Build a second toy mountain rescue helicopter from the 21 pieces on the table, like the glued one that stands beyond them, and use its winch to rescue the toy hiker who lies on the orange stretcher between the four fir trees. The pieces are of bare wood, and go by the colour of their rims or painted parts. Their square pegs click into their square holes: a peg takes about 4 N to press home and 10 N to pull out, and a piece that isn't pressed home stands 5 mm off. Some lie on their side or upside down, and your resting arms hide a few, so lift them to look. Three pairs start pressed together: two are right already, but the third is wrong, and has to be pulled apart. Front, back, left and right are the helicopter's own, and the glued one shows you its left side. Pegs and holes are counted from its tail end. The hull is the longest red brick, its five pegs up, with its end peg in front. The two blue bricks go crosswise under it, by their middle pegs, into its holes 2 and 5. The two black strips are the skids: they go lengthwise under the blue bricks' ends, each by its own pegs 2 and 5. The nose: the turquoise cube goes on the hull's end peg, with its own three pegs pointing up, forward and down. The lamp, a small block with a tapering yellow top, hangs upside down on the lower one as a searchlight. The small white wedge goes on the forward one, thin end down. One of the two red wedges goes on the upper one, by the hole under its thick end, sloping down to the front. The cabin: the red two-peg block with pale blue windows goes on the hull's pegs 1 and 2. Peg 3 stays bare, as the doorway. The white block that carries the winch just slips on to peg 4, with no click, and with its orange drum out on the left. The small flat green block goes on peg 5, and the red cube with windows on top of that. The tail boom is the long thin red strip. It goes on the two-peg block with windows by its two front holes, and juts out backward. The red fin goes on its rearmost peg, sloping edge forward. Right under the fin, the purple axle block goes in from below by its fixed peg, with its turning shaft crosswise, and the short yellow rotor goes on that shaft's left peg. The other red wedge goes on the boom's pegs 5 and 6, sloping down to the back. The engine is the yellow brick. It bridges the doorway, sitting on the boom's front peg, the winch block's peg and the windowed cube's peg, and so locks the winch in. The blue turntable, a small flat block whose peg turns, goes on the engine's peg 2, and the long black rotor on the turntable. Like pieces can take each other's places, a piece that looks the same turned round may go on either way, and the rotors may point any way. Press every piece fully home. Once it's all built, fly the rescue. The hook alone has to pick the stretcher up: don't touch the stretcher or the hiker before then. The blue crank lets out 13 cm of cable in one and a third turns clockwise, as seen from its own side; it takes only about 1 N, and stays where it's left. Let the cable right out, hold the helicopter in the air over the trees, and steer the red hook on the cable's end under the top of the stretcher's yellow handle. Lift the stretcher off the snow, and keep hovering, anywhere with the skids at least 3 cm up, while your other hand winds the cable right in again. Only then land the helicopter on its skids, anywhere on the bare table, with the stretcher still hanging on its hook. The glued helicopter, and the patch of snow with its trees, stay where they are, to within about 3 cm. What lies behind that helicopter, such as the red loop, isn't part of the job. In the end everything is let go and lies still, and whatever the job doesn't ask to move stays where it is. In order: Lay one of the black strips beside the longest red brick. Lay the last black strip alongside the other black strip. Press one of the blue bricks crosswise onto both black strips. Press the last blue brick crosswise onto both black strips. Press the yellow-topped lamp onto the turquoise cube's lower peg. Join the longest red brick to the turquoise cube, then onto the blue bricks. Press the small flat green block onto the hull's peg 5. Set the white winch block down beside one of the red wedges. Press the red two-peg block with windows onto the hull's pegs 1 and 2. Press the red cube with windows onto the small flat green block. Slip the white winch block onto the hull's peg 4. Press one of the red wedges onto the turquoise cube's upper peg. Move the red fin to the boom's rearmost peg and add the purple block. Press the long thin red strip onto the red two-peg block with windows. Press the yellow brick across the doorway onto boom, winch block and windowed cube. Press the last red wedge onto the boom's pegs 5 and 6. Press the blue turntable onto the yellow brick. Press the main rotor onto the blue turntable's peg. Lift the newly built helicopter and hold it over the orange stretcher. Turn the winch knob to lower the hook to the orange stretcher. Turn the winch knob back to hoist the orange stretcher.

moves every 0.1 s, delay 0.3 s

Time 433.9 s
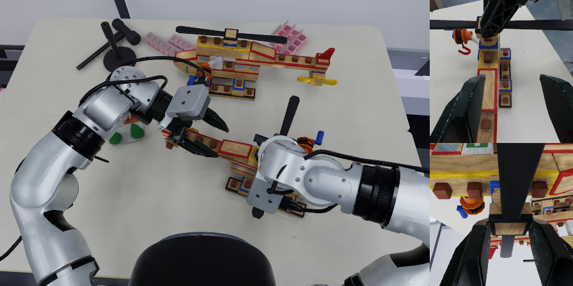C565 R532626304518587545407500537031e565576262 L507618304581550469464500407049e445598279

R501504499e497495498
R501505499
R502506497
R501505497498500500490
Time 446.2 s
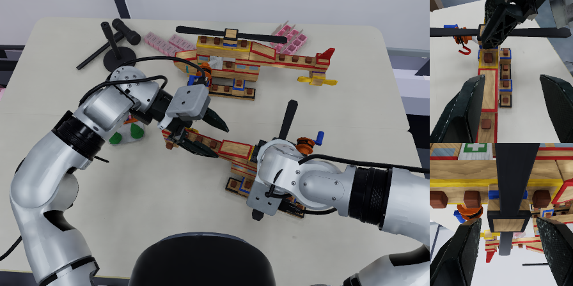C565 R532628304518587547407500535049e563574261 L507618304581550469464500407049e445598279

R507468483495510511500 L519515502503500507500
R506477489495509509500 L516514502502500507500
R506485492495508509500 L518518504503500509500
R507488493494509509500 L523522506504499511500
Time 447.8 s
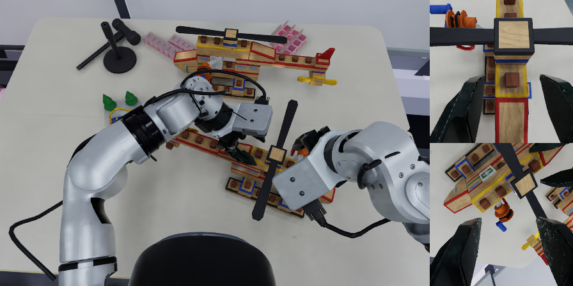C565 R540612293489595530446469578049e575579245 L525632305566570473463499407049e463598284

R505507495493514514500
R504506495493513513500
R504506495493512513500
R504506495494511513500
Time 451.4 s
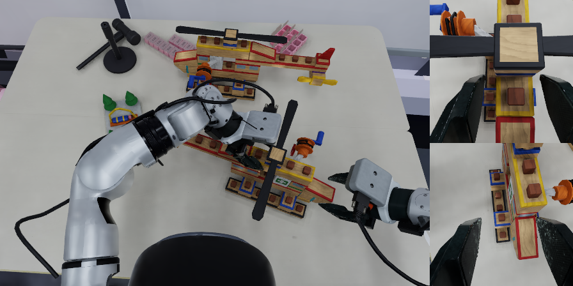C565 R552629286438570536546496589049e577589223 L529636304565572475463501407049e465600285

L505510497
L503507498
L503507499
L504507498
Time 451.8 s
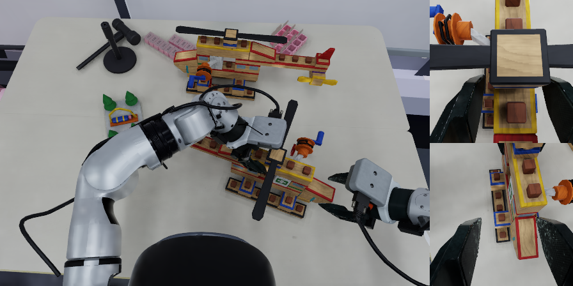C565 R552629286438570536546496589049e577589223 L531638303565572475463501407049e466601285

L504507498
L502506499
L501505499
L500504500
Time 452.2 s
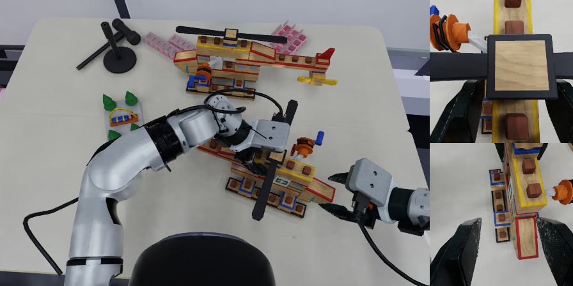C565 R552629286438570536546496589049e577589223 L533640302565572475463501407049e468602285

L500503500
L500503499499500500460
L500503499499500500460
L499503499500500500464
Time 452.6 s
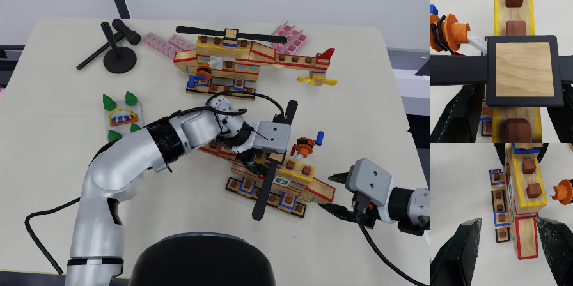C565 R552629286438570536546496589049e577589223 L534641302565572475463501407049e468602285

L500502500500500500469
L500502500500500500469
L499502500500500500469
L500502500
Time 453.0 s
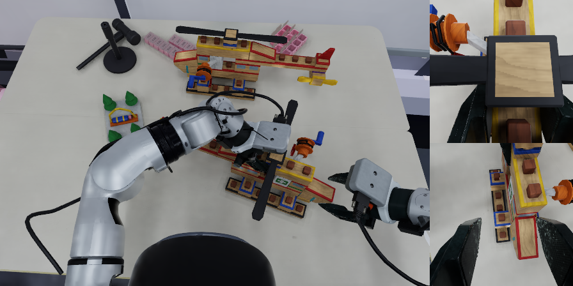C565 R552629286438570536546496589049e577589223 L534641302565572475463501407032e468602285

L500502500
L499502500
L500502500
L500502500
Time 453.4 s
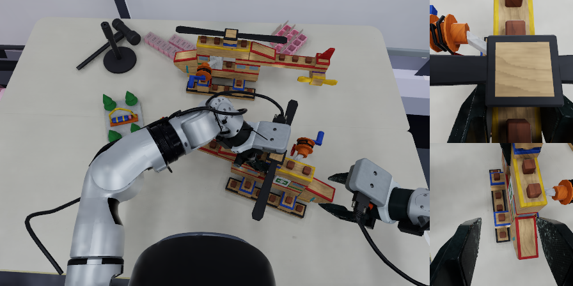C565 R552629286438570536546496589049e578589224 L534641302565572475463501407032e468602285

L499502501
L500502500
L500502500
R493494504503497501485 L500496500
R485487509505493501485 L500490500
R483481510509492502491 L498480499
R487479508510493501500 L497471499
R487478506514492502500 L490465495500500497490
R481478506517489502500 L485461490500501494490
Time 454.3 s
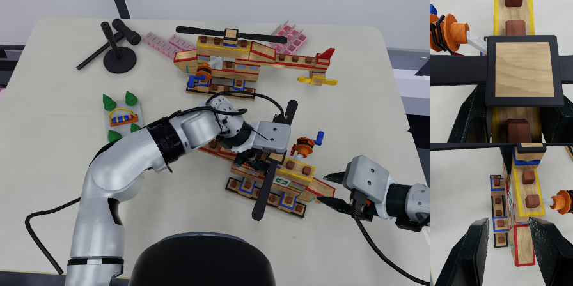C565 R549627287436568535542493591035e578590225 L533641302564572475463500407032e467602285

R480482506519487502500 L477463485500501493490
R481487506519486502500 L474467482500502493490
R483491505520486502500 L473469480500502492490
R484492506520486502500 L472471480500502493490
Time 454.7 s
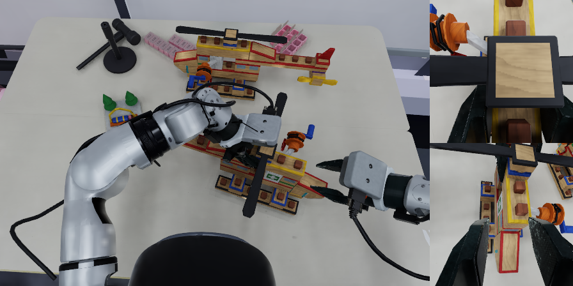C565 R544619290431561539533478592034e578590226 L526634302564573476467499406032e461598284

R485492506520486502500 L472471480500502493490
R485492506519486502500 L472471480501503493490
R486492505520487502500 L471472480500503492490
R486492505520487502500 L471472481501503492490
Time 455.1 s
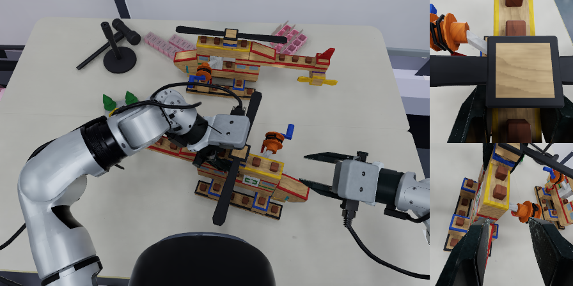C565 R538616292423550540519458589034e579590227 L514628298567571477469499405032e448595280

R485492505520486502500 L471472481501503492490
R486492505519486502500 L471472481501503492490
R486492505519487502500 L471473482501503493490
R487492505520487503500 L471474482501502493490
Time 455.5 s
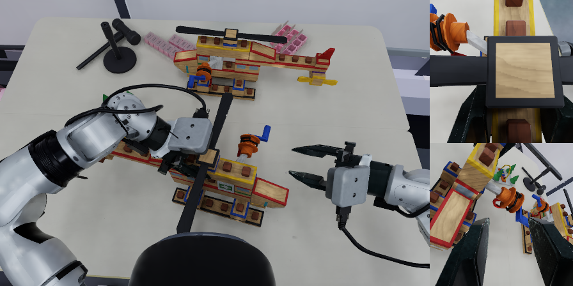C565 R533613295416539537506438579034e580591233 L501622293570567477471498404032e436593272

R486492505520487503500 L470474482501502493490
R487492504520487502500 L469475482501502493490
R487491504520487502500 L472476484501503493490
R487490504520487502500 L475478487501502493490
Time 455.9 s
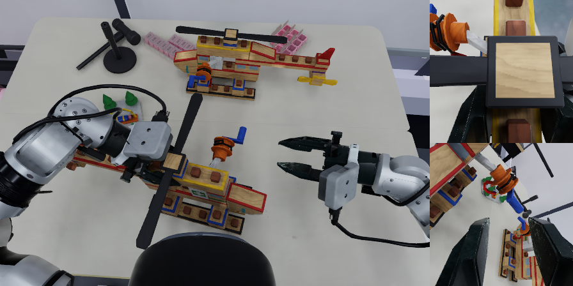C565 R528611297409529530496422563034e580591241 L489616289574564478472499404032e429592262

R485490505520486502500 L486483492502502495490
R485490506520487502500 L495488495502502496490
R484494506519488502500 L501491497502502497490
R486496506517490502500 L501492499501501497490
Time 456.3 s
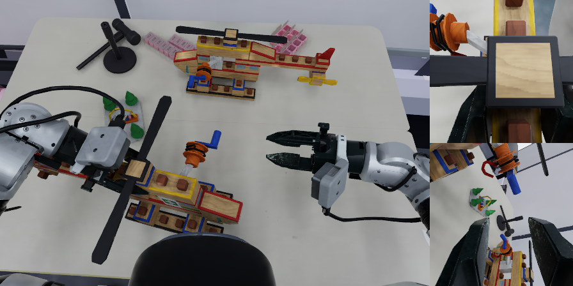C565 R523609299405522521489410543034e578592250 L478611284576561477472499404032e425591253

R487497505514492502500 L502492499501501497490
R491496504510494501500e495510512 L502492499501501497490
R492496503508496501500e496509509 L502493499501501497490
R492494503508496501500 L501495499
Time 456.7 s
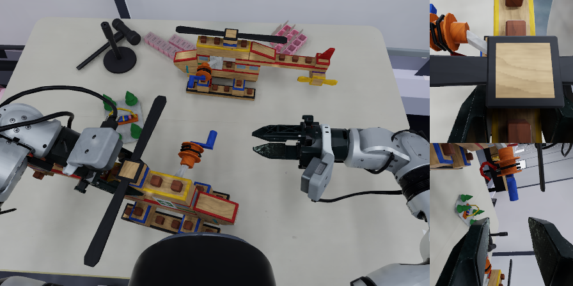C565 R517609301402517511486404523034e576595259 L477610284576560476471499404032e424591252

R491494503509496501500 L500497500
R492496504508496502500
R492498504507496501500
R494497503506497501500
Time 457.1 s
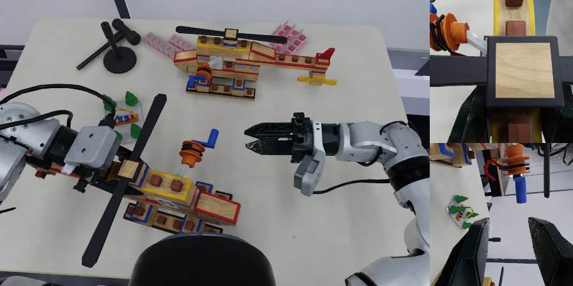C565 R515610302401515507486402514034e574598263 L477608283578558476470501405032e424591252

R497496501504499501500
R499495500
R498494499
R498494500
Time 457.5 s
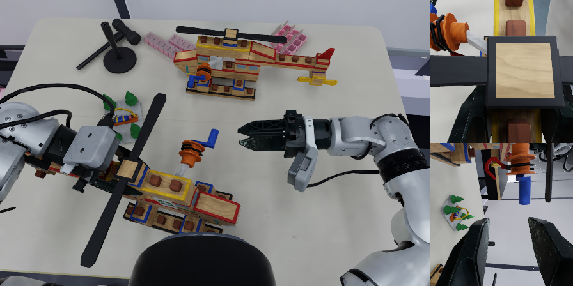C565 R513610304401514504486401508034e572600266 L477608283578558476470501405032e424591252

R498495499
R498495499
R499497500
R499497500
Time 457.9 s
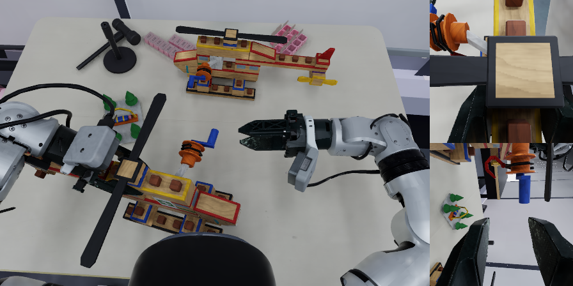C565 R513610304401514505486401507034e572600266 L477608283578558476470501405032e424591252

hold
hold
hold
hold
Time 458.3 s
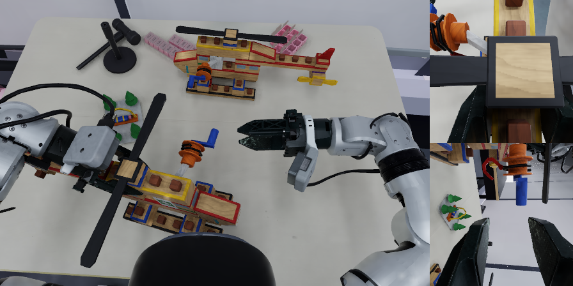C565 R512609303401514504487401506034e572600266 L477608283578558476470501405032e424591252

hold
R496498499500500498500
R491495498500500496500
R488492497500501495500
R487493497500502496500
R487498498499502497500
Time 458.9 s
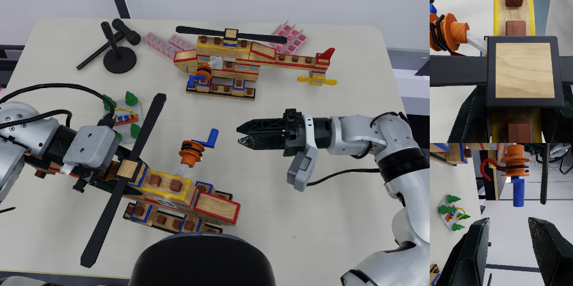C565 R511608303401515504486401505034e572599265 L477608283578558476470501405032e424591252

R486502500
R490503501
R491503501
R492502500
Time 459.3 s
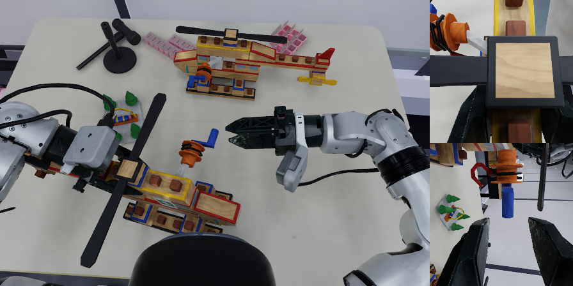C565 R507606302402519505481402505034e572595265 L477608283578558476470501405032e424591252

R490502500
R493502500
R493502500
R493502500
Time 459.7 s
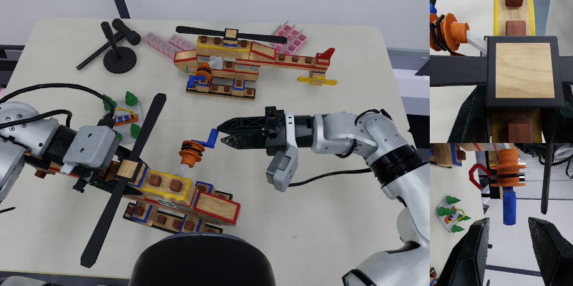C565 R504606302402519506481402506034e572596265 L477608283578558476470501405032e424591252

R493502500
R495502500
R496501500
R497501500
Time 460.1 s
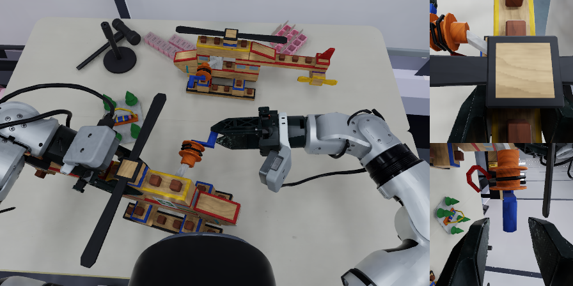C565 R502607303402519506481402506034e571596266 L477608283578558476470501405032e424591252

hold
R499500500501499500465
R499500500501499500465
R499500500501499500479
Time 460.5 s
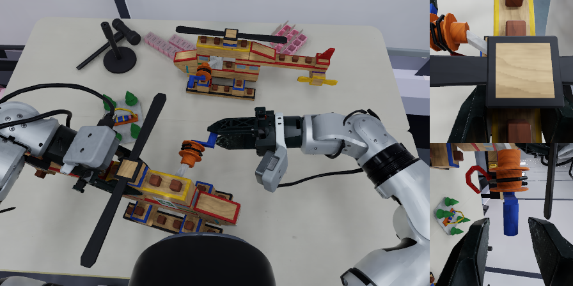C565 R501607303402519506481402507034e571596267 L477608283578558476470501405032e424591252

R500500501501500500489
R500501501501500500489
R500501501500500500489
hold
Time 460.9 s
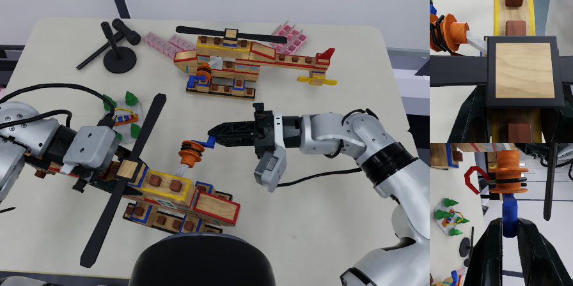C565 R500607303402519505481402506012e571596267 L477608283578558476470501405032e424591252

hold
hold
hold
R498495500
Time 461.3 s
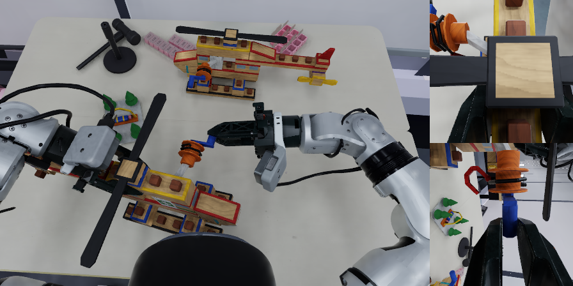C565 R500607303402519505482402505012e570596267 L477608283578558476470501405032e424591252

R495489501
R491486502
R487484503
R484490504
R483495505
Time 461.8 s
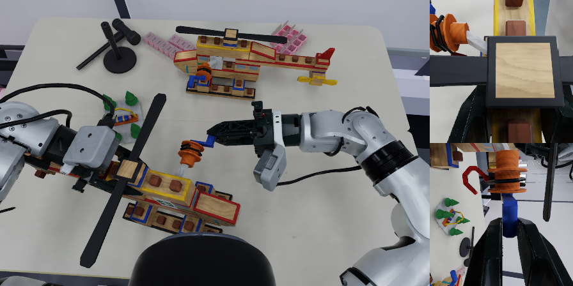C565 R500606303402520505480402505012e570595268 L477608283578558476470501405032e424591252

R483500505
R484504505
R486509505
R488512505
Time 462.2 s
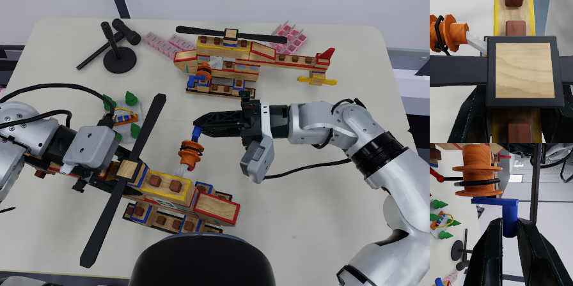C565 R494602304402518505482402506011e567594270 L477608283578558476470501405032e424591252

R492515504
R495517503
R500518502
R503518500
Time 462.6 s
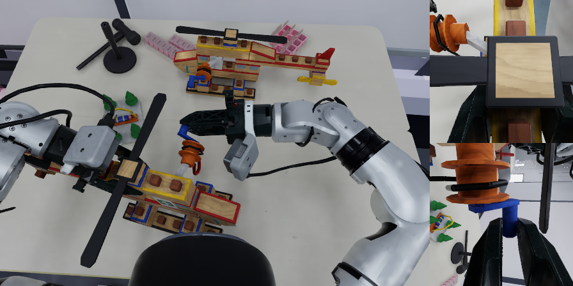C565 R489605306402518505482402506012e564595273 L477608283578558476470501405032e424591252

R507516499
R510513498
R513510496
R515507495
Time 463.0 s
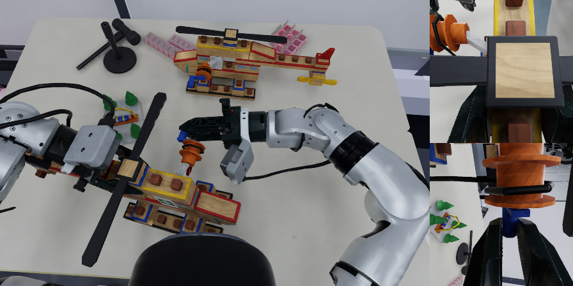C565 R489611307402519505482402506012e564598274 L478608284578558476470501405032e424591252

R517502494
R517498493
R516494494
R514491494
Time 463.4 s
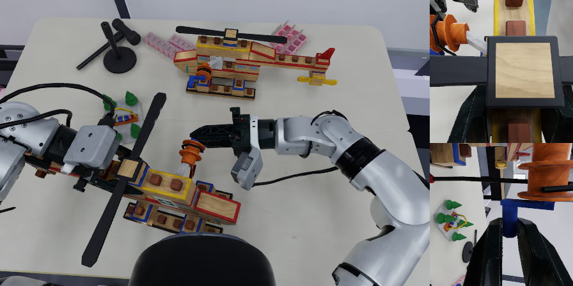C565 R493615305402519505481402506012e566600272 L477608284578558476470501405032e424591252

R511487495
R510484496
R505482497
R502480499
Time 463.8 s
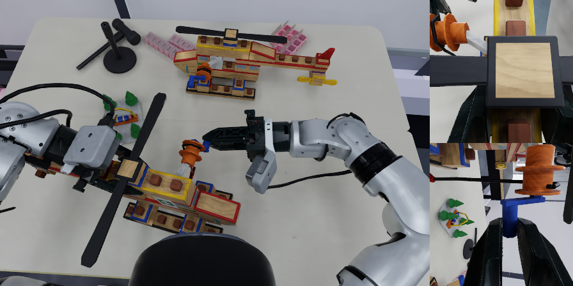C565 R498613303402519505481402506012e569598269 L477608283578558476470501405032e424591252

R497480500
R494479502e498498502
R489481504e496499504
R485482504
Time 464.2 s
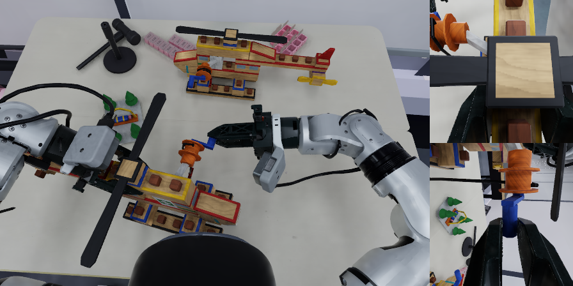C565 R500608303402521505479402506012e570596267 L477608283578558476470501405032e424591252

R483489505
R485496505
R489499503
R492502503
